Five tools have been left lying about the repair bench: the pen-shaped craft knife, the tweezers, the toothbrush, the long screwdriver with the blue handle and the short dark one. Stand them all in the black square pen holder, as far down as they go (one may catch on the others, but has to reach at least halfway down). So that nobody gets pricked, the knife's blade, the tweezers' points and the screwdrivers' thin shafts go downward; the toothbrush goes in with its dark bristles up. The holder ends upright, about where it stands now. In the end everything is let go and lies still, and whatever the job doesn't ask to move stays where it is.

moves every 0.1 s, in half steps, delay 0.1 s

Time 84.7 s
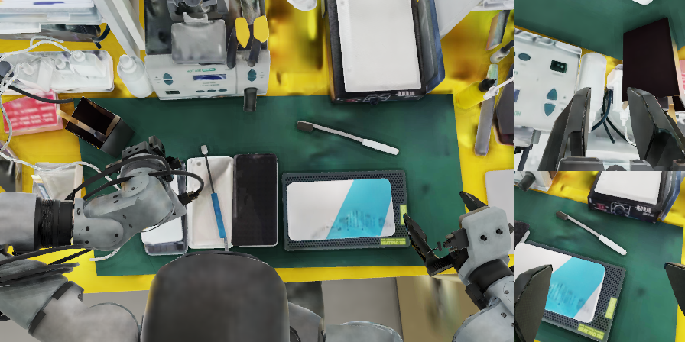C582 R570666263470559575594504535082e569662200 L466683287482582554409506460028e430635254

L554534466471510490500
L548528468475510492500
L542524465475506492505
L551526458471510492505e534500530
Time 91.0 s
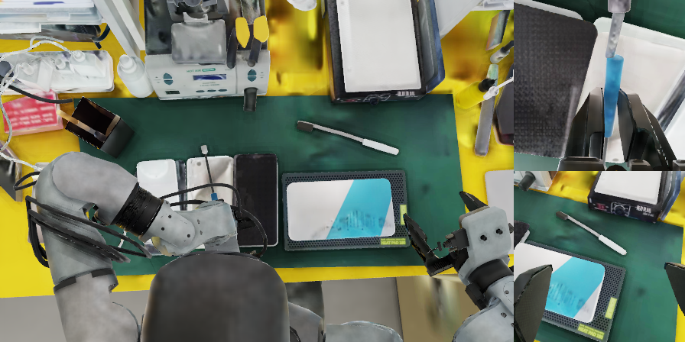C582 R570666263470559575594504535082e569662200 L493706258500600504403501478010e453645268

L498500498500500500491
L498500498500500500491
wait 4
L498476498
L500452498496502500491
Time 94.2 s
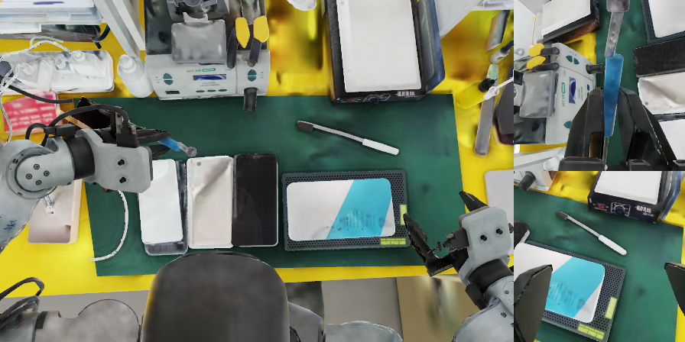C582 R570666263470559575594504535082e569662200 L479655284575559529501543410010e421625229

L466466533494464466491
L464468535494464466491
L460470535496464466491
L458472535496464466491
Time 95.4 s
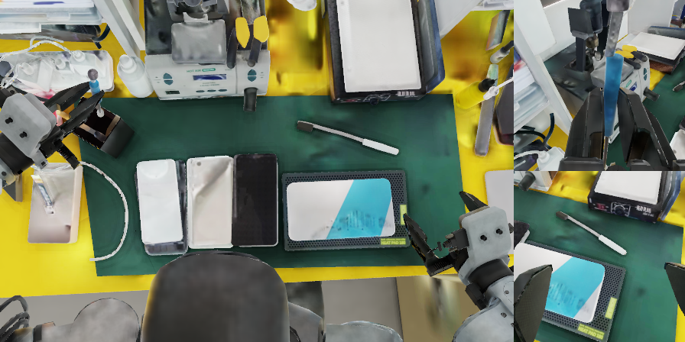C582 R570666263470559575594504535082e569662200 L458645298567524570569514429010e422622221

L453490521498474478491
L459492519499478482491
L461496517499478484491
L461496517501478486491
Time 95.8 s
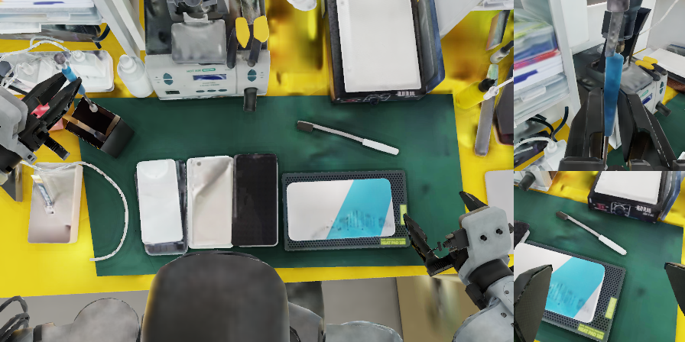C582 R570666263470559575594504535082e569662200 L451645302559517579579503439010e422623221

L467496514501482488491
L471494512501486490491
L479496510501490492491
L480496507502490494491
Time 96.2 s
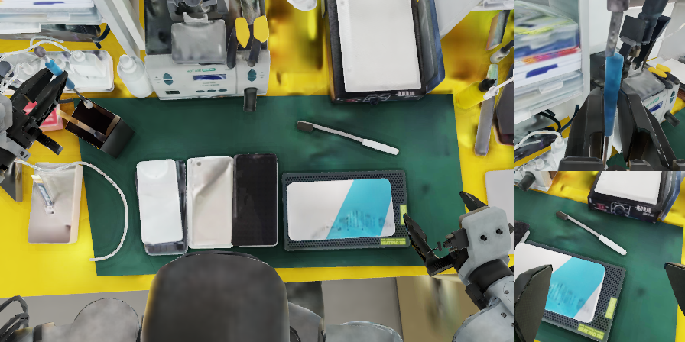C582 R570666263470559575594504535082e569662200 L447645303554514583584498446010e422623221

L478496508500490494491
L476496508500490494491
L477498510500488494491
L480498507500490494491
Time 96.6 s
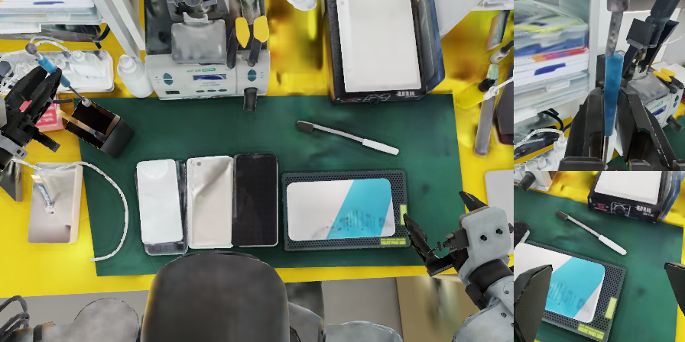C582 R570666263470559575594504535082e569662200 L445645304551513585586495449010e422623221

L484496505502492496491
L488496505
L490496505
L492496505
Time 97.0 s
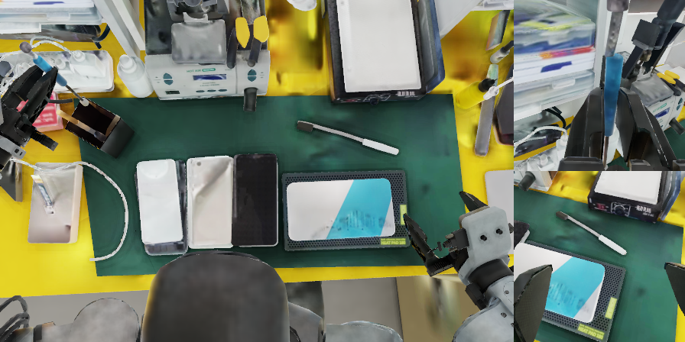C582 R570666263470559575594504535082e569662200 L444645304549512586587494451010e422623221

L492496503
L492496503
L492496503
L492496503
L492496503
L492496503
L492496503
L490496503
L492494503
L494494502
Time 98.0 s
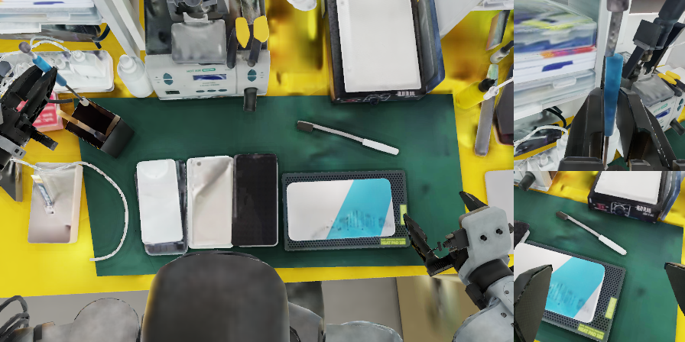C582 R570666263470559575594504535082e569662200 L444645305548512587588493452010e422623221

L496496502
L496496502
L496496502
L496496502
L496496502
L496496502
L498496502
hold
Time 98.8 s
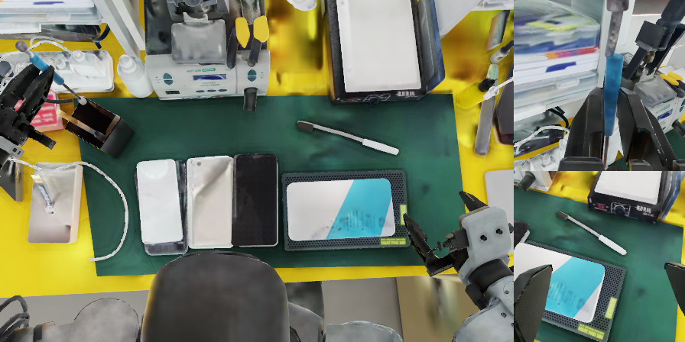C582 R570666263470559575594504535082e569662200 L443645305548512587588494453010e422623221

hold
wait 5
L501508488
L502516476
L503546480
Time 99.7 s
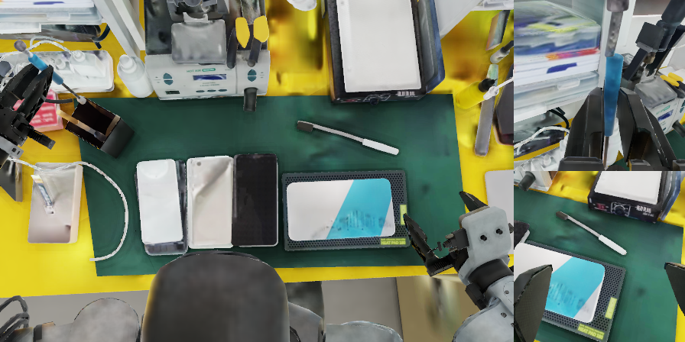C582 R570666263470559575594504535082e569662200 L443645304547511587588493453010e422623221

L501570490
L502562496
L496558496
L496556496
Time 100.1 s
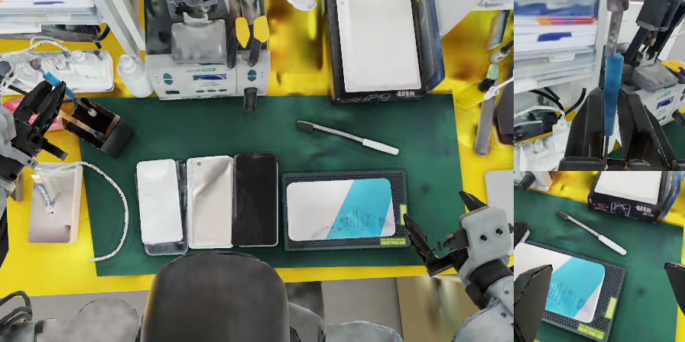C582 R570666263470559575594504535082e569662200 L443655303548511587588492453010e421625224

L498560496
L496536494
L496528494
L498528496
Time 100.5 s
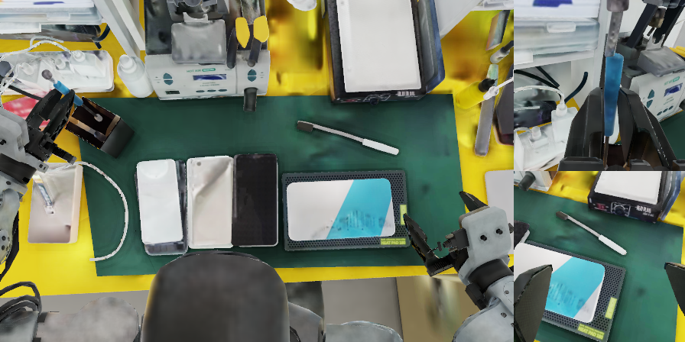C582 R570666263470559575594504535082e569662200 L443663303547511587588492453010e420629229

L502532496
L500526496
L500520496
L500518496
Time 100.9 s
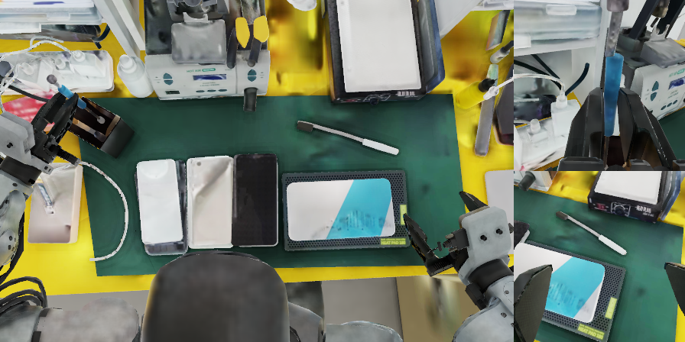C582 R570666263470559575594504535082e569662200 L443668303547511587588492453010e420632231

L500516496
L500518494
L500516494
L500514496
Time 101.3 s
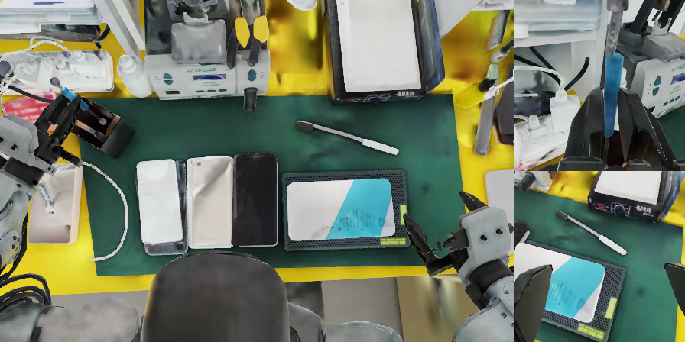C582 R570666263470559575594504535082e569662200 L443670303547511587588493453010e420633233

L500510496500502502516
L500508494498502502516
L500508494496502500512
L502508494
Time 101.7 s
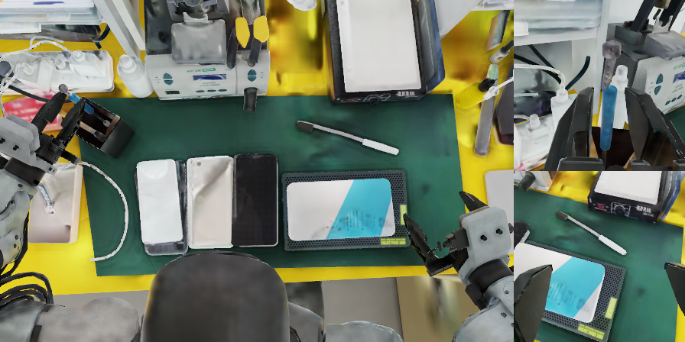C582 R570666263470559575594504535082e569662200 L443671303548510587588494453024e420634233

L500508494
L500506494
L500508494
L500508494
L500508494
L500508494
L500506496
L500506496
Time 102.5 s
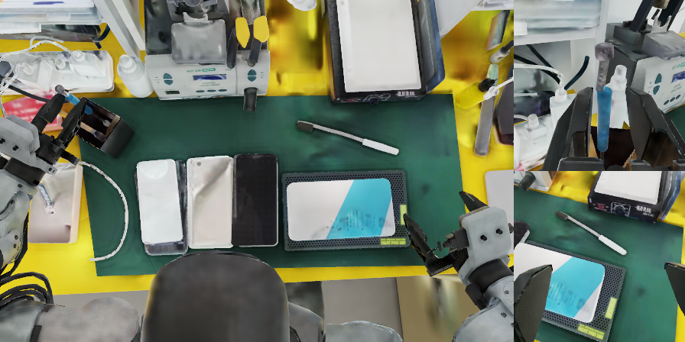C582 R570666263470559575594504535082e569662200 L443671303548510587588493453025e420634233

L500506496
L500506496
L500506496
L500506496
L500506496
L500506498
L500506498
L500506498
L500506496
L500506496
L500506498
L500506498
L500506498
L500506498
L500506498
L500506498
L500506498
L500504498
L500504498
L500504498
R497506508498496498490 L500500496
R491514519494492498490 L498496494
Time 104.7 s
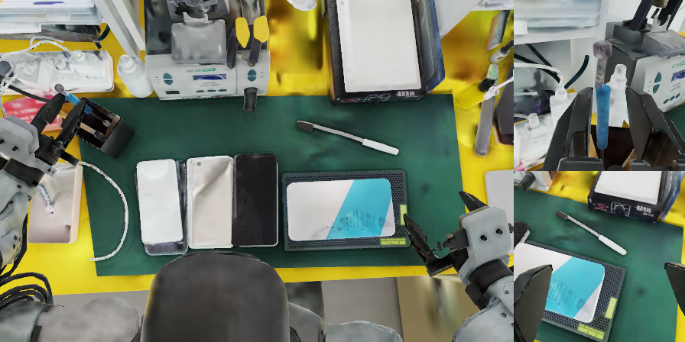C582 R570666263469559575593504535080e569662200 L443671302548510587588493452025e420634233

R490518525492488497494 L497494492
R493514519494492496500 L500492494
R493516517494492496489e512482501 L500488494
R491518521494492496489e514480503 L500486494
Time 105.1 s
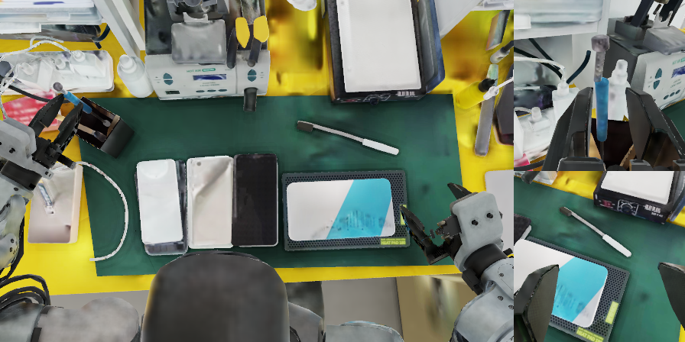C582 R569669267467562571592503540070e571661202 L442671301548513587588493453025e420633232

R482520523494486498494 L498482494
R484520525494488498500 L498480494
R486520525494488496500 L498480494
R489516521494490496500 L498480496
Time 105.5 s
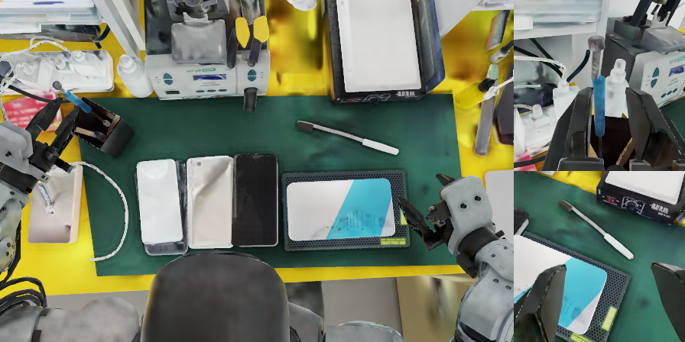C582 R567672271464566566589503546062e574659204 L441670300548514587588492453025e420632231

R487518521494490494489 L498480496
R488518523494490494489 L496480496
R488520523493488492494 L496480494506500500500
R488520523491488493500 L496480494506498500500
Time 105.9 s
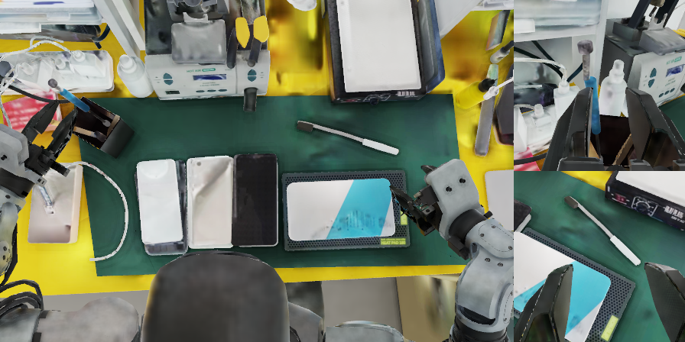C582 R564675274461570560585503552052e576657209 L441669298548514587588492453025e420630229

R488520525491488493500 L495480492506498500500
R491514519496492494500 L496482494506500502500
R491516517496492494489 L496486494
R489516521496490494489 L495488492
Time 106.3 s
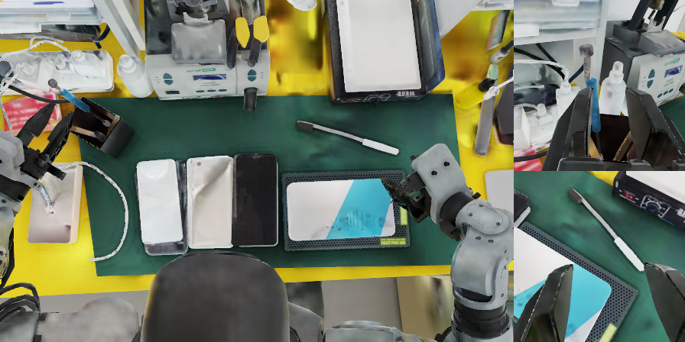C582 R561679277460574554582503557049e577656214 L440668297548513587588493453025e420629228

R488518525493488492494 L491486491506498502500
R488520523493488490500 L491486489506498504500
R489518521493490490500 L493486490506498504500
R487518521493488490489 L493488488504500504500
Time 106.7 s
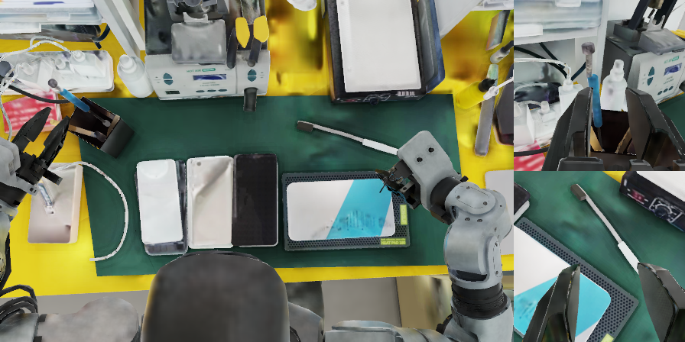C582 R559682281459578547578502563041e578655219 L439667295547514587588494454025e420628227

R487518521493488490489 L493488488
R488520523493488490494 L493490486504500504500
R488520523493488488500 L493490486506500504500
R491514519495490490500 L495490490506500504500
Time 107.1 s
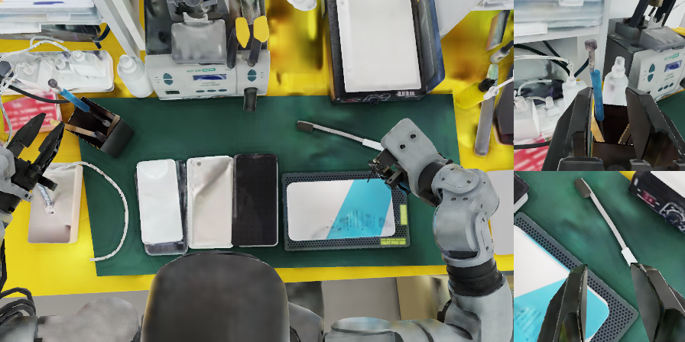C582 R556686284459582540573502569031e578654224 L437667293546515588589495454025e421627225

R491514517495490490500 L495490490506500504500
R489516519495488490500 L493490488504500504500
R486516523495486488500 L491490485504500506500
R488516523495486486500 L491490485504500506500
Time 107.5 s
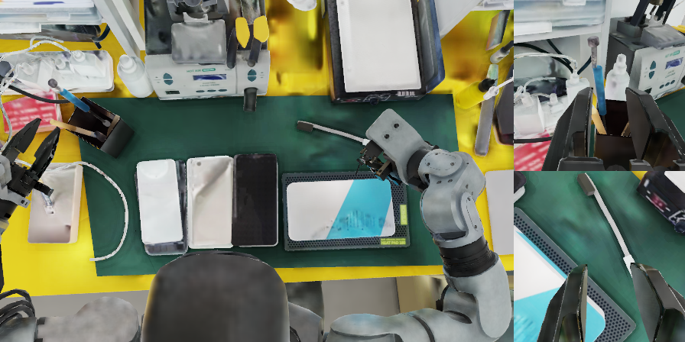C582 R553689287461586534568502574030e578653230 L436667291545515588589497455025e421626225

R487518521493486486500 L493492484504500506500
R485518521493484486500 L493492484504500504500
R485520521493484484500 L493492482504500504500
R485516519495484486500 L491490485504500504500
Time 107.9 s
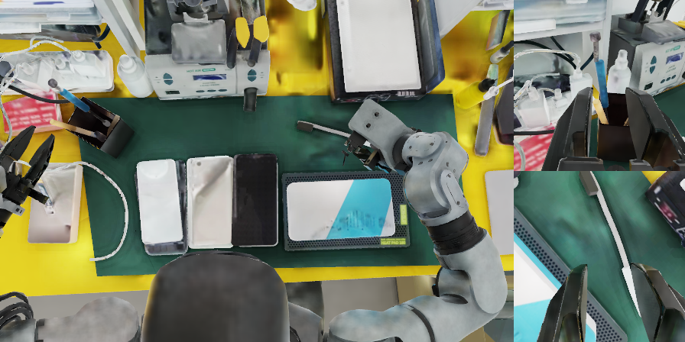C582 R551693290465590526561500580030e576651237 L434667288544516588589499455025e421625223

R485516519493484484500 L491490485504500506500
R485514521493484484500 L491492485504498506500
R486514523495484484500 L489492485504498504500
R487514519495486486500 L491492487504500504500
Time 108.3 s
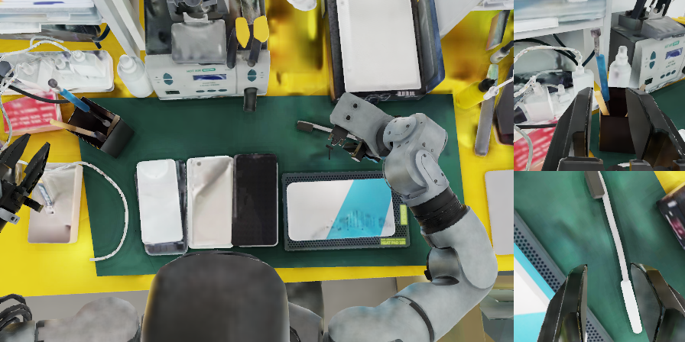C582 R548697293471594517552500585030e573651244 L432667285544517588590501456025e421624222

R487510517495486486500 L491490487504500504500
R487504519497488486500 L489490487502496506500
R489502519497488486500 L489490489502496506500
R489502519497490488500 L493492488
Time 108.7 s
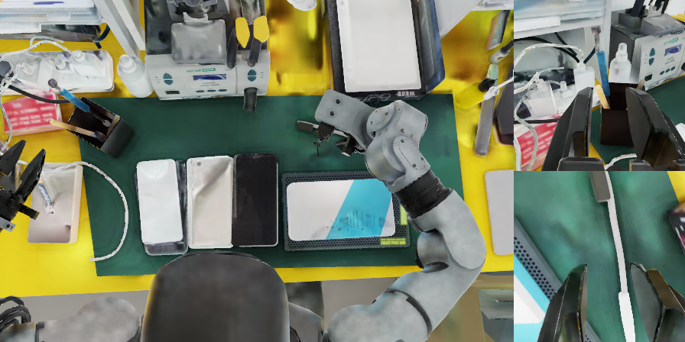C582 R545700294478597511545501589030e569651249 L431666283543518589590502456025e422624221

R491500519499490490500 L495494490
R493498517501492492500 L493494490
R491496517501492492500 L493492492504498504500
R489494517501492492500 L491492493504496504500
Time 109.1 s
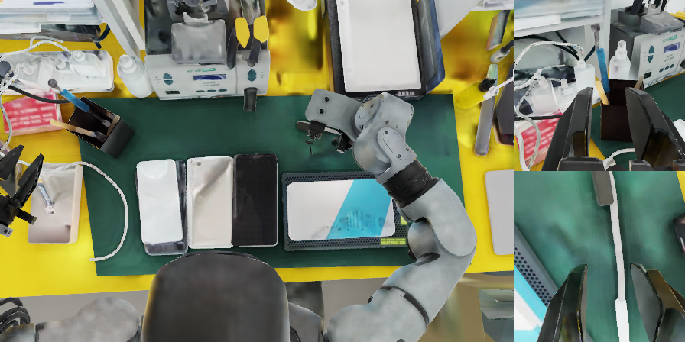C582 R544702295483598506541501591030e566650252 L431666281543518588590502456025e422623221

R489494519501492492500 L491492493
R491492517501492492500 L493492492
R491492517502492494500e487482519 L493492492502500504500
R491492517502494494500e487480519 L494492494
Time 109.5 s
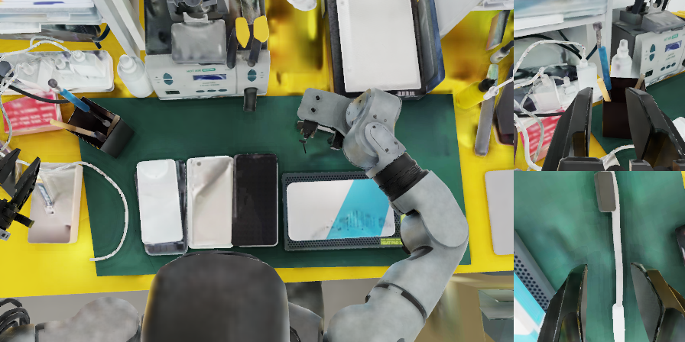C582 R543703296488599503537502593030e564650255 L430666280542519589590503457025e422623220

R489494515502494496500 L494492494
R489496513502494494500 L493494492502498504500e503498486
R489494515502494494500 L491492493502496504500e503498486
R489490517502494496500 L493498492
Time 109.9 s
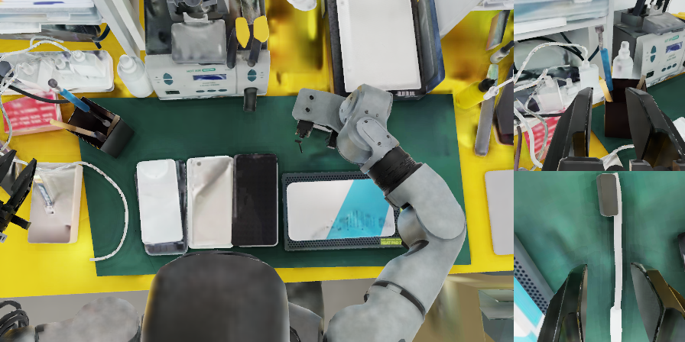C582 R542704296491600501534502594030e562648257 L429665280541518589590505457025e422622219

R493488519504494494500 L495504490
R491488519504492494500 L495498492500500504500
R489490519501492492500 L495494492
R489490519502494494500 L495494492502498506500
